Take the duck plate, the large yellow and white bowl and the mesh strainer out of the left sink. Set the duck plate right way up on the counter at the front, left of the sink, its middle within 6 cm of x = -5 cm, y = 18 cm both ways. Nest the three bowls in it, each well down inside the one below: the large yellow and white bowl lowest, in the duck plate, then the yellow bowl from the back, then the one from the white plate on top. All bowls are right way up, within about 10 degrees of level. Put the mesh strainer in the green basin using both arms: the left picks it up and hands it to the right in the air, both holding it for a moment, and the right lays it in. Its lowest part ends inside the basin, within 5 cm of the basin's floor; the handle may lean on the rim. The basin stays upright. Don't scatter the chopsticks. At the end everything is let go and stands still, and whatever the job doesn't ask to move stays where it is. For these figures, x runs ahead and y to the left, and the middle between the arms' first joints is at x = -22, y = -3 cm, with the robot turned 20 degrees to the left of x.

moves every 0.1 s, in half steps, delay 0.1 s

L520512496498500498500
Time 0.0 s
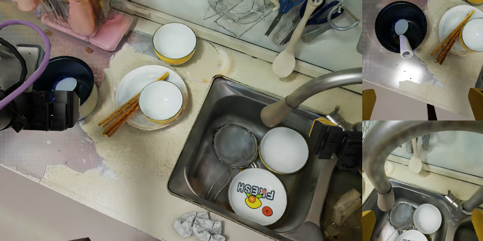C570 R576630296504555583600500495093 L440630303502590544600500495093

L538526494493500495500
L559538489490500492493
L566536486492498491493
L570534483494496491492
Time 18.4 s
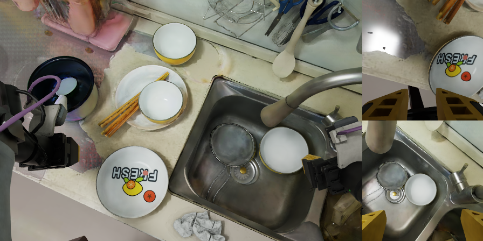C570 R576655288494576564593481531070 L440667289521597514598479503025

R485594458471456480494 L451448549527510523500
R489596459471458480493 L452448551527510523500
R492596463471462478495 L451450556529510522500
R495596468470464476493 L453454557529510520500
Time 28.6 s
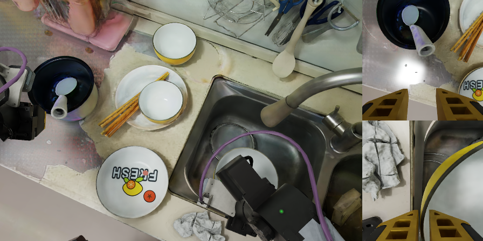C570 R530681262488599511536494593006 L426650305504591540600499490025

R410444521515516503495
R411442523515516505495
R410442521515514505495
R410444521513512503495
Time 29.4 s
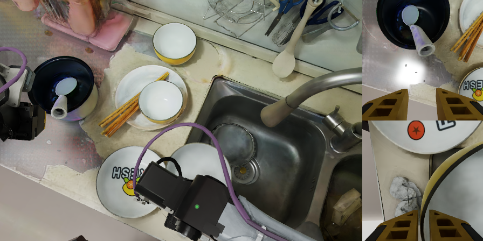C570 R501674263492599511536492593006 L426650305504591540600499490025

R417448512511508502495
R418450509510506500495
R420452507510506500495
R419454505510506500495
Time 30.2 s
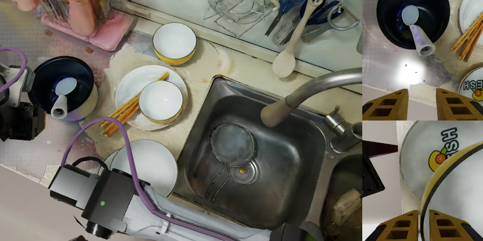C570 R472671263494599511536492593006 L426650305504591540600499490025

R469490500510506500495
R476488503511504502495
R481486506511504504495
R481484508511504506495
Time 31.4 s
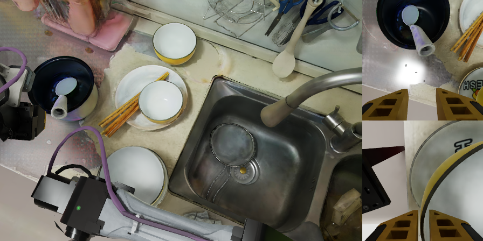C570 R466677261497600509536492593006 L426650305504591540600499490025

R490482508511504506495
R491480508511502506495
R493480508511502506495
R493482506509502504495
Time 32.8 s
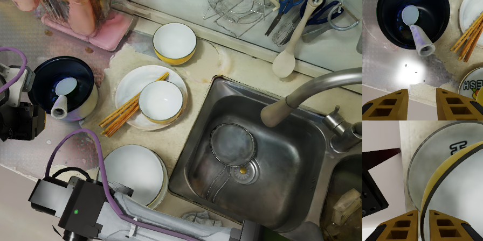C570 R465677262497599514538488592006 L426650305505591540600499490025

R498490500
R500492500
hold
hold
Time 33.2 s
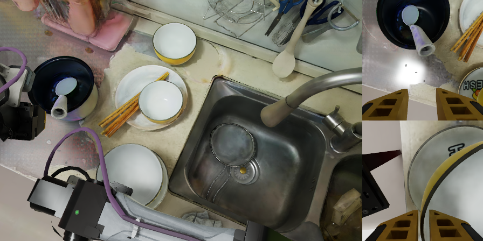C570 R465675262495599514538489592006 L426650305505591540600499490025

R502504500
R502504500
R502504500
R502504500
R502504500
R502504500
R502504500
R502504500
R498518500500498498495
R494532501497496497495
R493536504
R497546503497496497495
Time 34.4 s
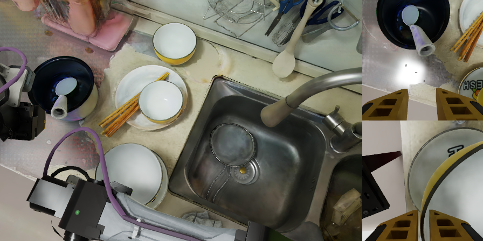C570 R464675262494599515538489592006 L426650305505591540600499490025

R498552498497494495495
R502556498496494493495
R500550498496494493495
R498546498497494495495
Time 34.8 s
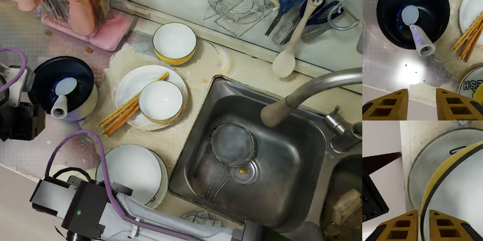C570 R464678262494599515538489592006 L426650305505591540600499490025

R498548498497494495495
R502552498496494493495
R502548498496494493495
R502542498496494493495
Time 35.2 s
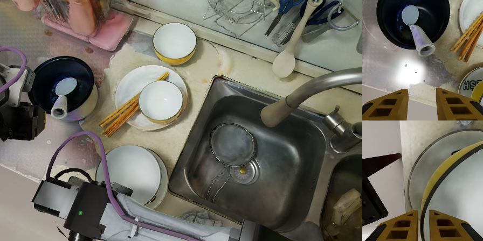C570 R464680263493599515538489592006 L426650305505591540600499490025

R502538498496496493495
R502538498496496493495
R503538495496496491495
R503536495496496491495
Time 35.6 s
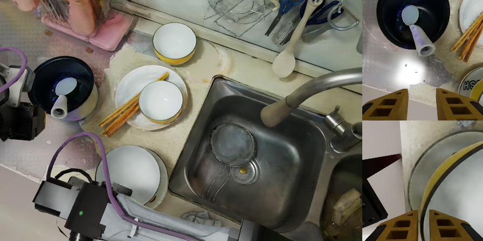C570 R463681263492599515538489592006 L426650305505591540600499490025

R503530497496496493495
R503522497497498495495
R502510498
hold
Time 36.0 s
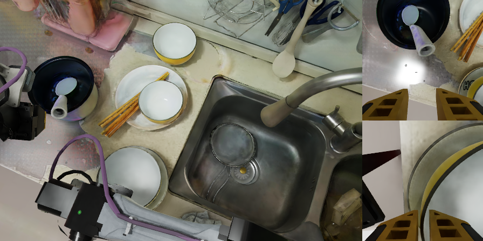C570 R464685262496599514536489593006 L426650305505591540600499490025

hold
R500498500498500500519
R500496500500500500519
R500490500500500500516
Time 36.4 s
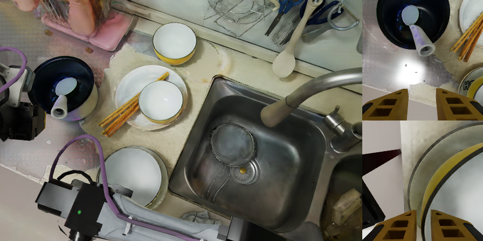C570 R464685262496599513535489593016 L426650305505591540600499490025

R500482498
R500460498
R501440496
R507452494
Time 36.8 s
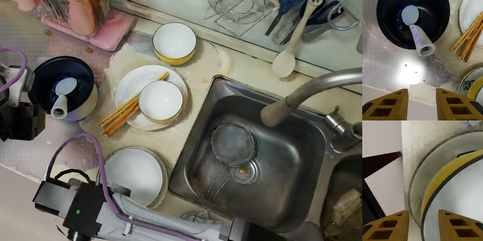C570 R462682263493599514536489593025 L426650305505591540600499490025

R515472493
R521488491496502493500
R519492492496502493500
R515490493
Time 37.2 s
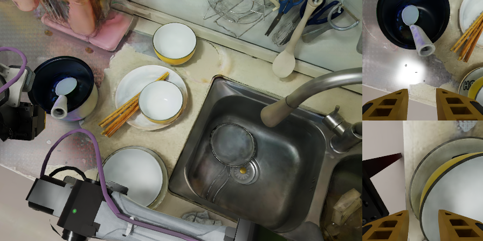C570 R462679263493599514536489593025 L426650305505591540600499490025

R509490494
R505492497
R502496498
hold
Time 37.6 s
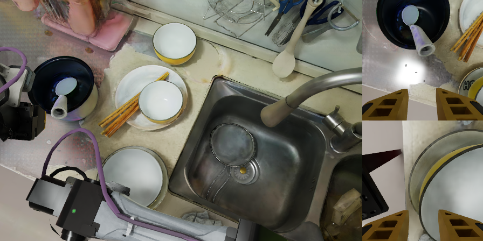C570 R464678262496599513535489593025 L426650305505591540600499490025

hold
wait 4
R503476497 L514504515
R507456496501502504500 L528510533
R530446498504506507505 L542514552502500500500
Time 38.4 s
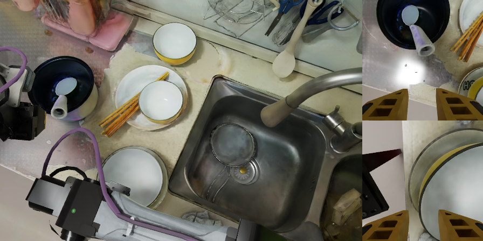C570 R464677262496599513536489593025 L427650305505591540599499490025

R557446498506510509505 L545520568
R582454499508512510505 L541522577505496503500
R591468505508516510500 L538520582507494505500
R587484514511518512500 L538516584509492504500
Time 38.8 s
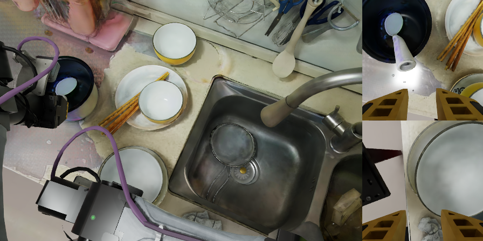C570 R472668260492599515539489591031 L436653312509592539599497485025

R579492518514518515500 L539514586511492504500
R575492517516518517505 L539508588513492505500
R571488517516518519505 L540504592515492505500
R570486520516518519506 L543498595515492505505
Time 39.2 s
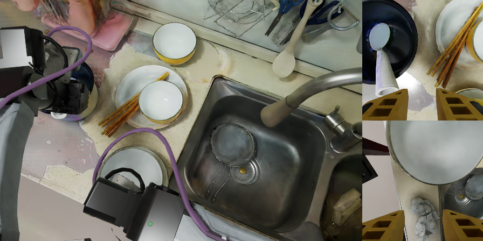C570 R488665261489598519548488587035 L445658321509592538599496485025

R572490521516520519500 L543498597515492505505
R574492521516520517500 L545500597515494505500
R574494519516518517500 L545502595515494505500
R574492519516518517505 L544504593515494503500
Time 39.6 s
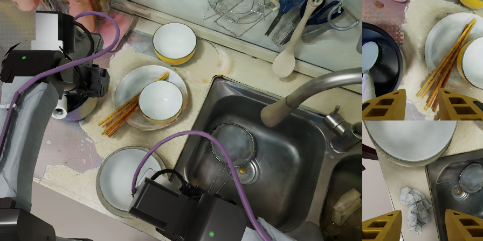C570 R501662262483595526557488581039 L454661332510591540599496483029

R574494519516518515505 L545504595515494503500
R576494519517518515505 L547504594515494503500
R575494517517516513500 L549504596515494503500
R577496516515516513500 L549506594515494501500
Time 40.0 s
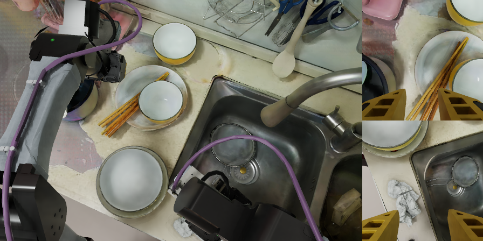C570 R514659263478592533566489574045 L462664343510591541598497483029

R577496516515514511500 L549508594513494501500
R580500511512512508505 L547510594513494501500
R577502506510508506505 L547512594511496502500
R576504502508504507505 L548518588511496502500
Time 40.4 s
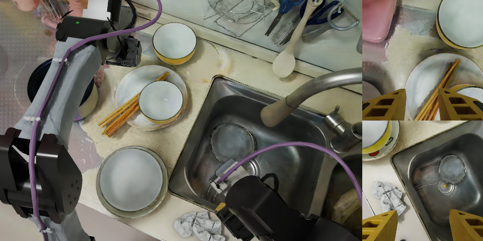C570 R529656266475586545577490562049 L470666355511589543598496482029

R573506499508502507500 L547524584508496500500
R571508497508498509500 L545534578506496501500
R565506496506494509500 L543540579505494503500
R561504497506490509505 L539544567503494503500
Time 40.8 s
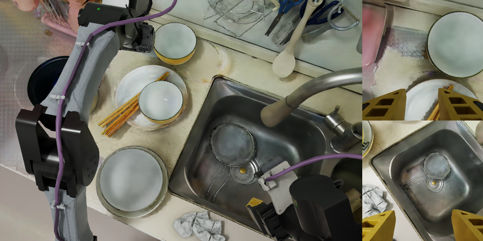C570 R545653267478581554587491549052 L477670367513588546598495481029

R551504497508484510505 L535546556501494504500
R544498497513480514505 L524540538499494504500
R539490500516476515500 L516532527499494504500
R530486506517472515500 L510522516499496506500
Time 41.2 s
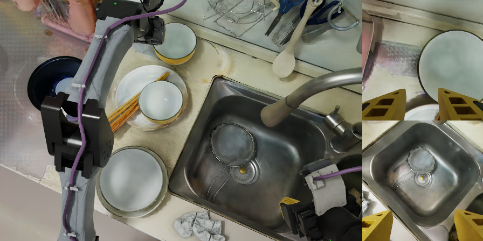C570 R561653266483580558594495534058 L483675375514587547598494482029

R523482513519470512500 L504514509499496506500
R516480515522470509500 L504512507499496506500
R501482512520472506500 L503514505499496506500
R501482512520478506505 L503516505499496506500
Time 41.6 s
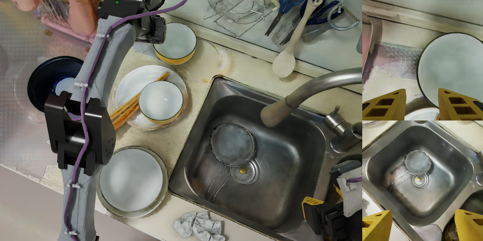C570 R569652267478577560594499535059 L483675376514587547598494482029

R503484512516484507505 L503518505499496504500
R510486510514490507500 L505516505
R510488510514492507500 L503510503
R506490511514492507500
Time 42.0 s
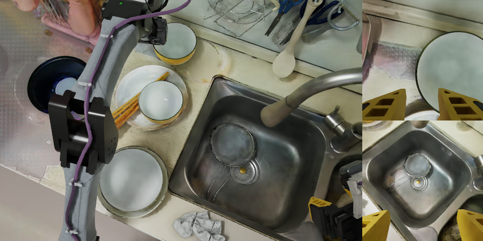C570 R572651267476575562592499538063 L484678376512588546598496483029

R500490510511492506500 L498496502
R503490512511492506500 L498496502
R504488511512494508500 L500496502
R508490510512496508500
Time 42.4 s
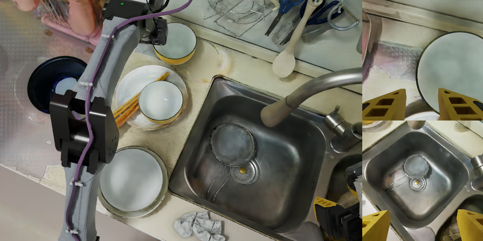C570 R574651267475574563592499538063 L484678377511588547599497484029

R502490510510494508500
R496492511510492506500
R492492510510492506500
R492492510510494506500
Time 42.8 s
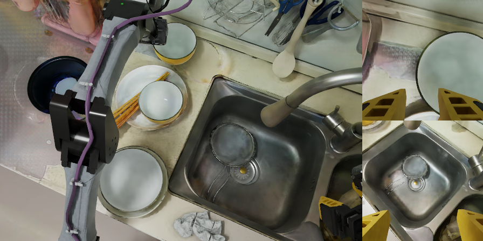C570 R576650267475573563593499538063 L484678377511588547599497484029

R490492510510494506500
R492492510510494506500
R493494508510494506500
R495498505505496505500
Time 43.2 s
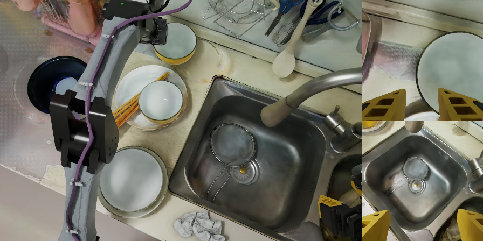C570 R575650268473571565592499539063 L484678377511588547599497484029

R497498503
hold
hold
hold
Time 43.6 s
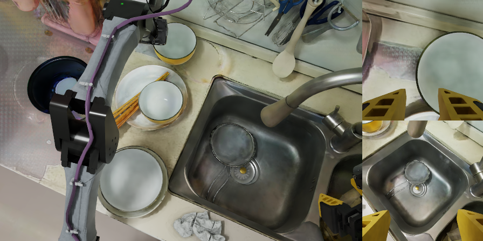C570 R575649269471570566592500540063 L484678377511588547599497484029

hold
L499514516
L500528527
L501542533502500498500
L500544518
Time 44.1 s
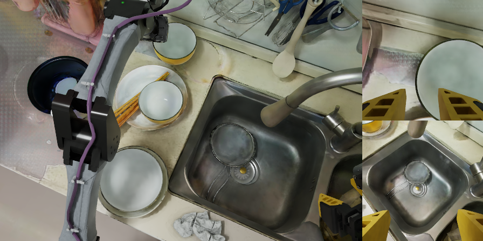C570 R575649269471569566592500540063 L484678379511587548599496484029

L499542513
L499532513
L501530514
L498538511
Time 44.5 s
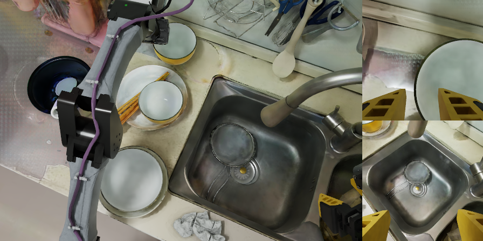C570 R575649269471569566592500540063 L485682381511587548599496484029

L497546507
L497546503
L497546503
L496548501
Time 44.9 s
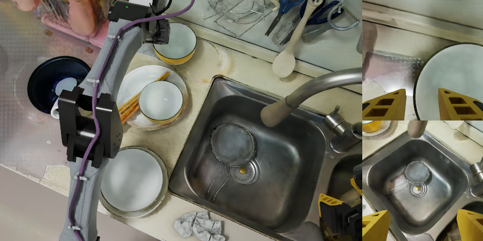C570 R575649269471569566592500540063 L485684382511586549599496484029

L498548500
L496542499
L498532500
L498528500
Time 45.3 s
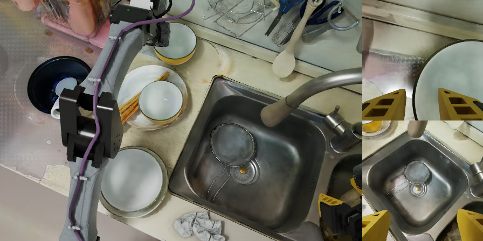C570 R575649269471569566592500540063 L485687382511587549599496484029

L496528499
L496528499
L498528498
L498524498
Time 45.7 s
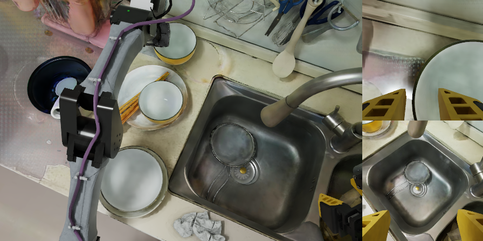C570 R575649269471569566592500540063 L485687382511587549599496484029

L498518498
L498512498
L498504500
hold
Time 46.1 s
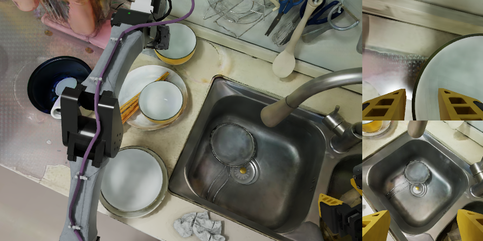C570 R575649269471570566592500540063 L485690381511587548599496484029

hold
hold
hold
L500496502502500500470
L500496502502500500470
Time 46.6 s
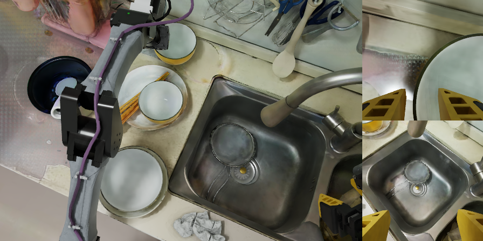C570 R575649269471570566592500540063 L484690381511587547599496484020

L500498500502500500489
L500498500502500500494
L500498500500500500494
L500498498500500500494
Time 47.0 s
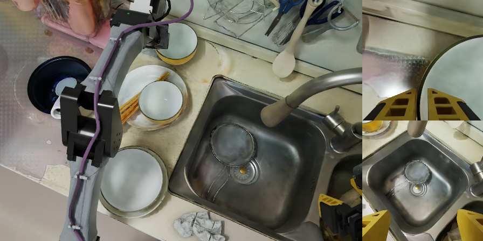C570 R575649269471570566592500540063 L485691382512587548599495484007

L496476493
L495452487
L491426475
L484400465
L479378451498498502494
L474354446504496501494
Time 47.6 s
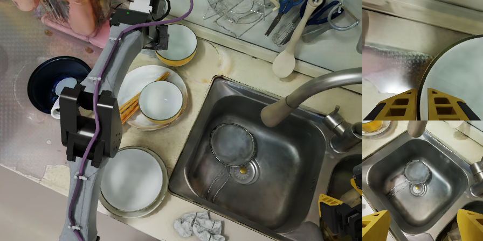C570 R575649269471570566592500540063 L484690379511589545599495484007

L482360463510496500494
L479354461513494501494
L477358460513494501494
L472362445509492502494
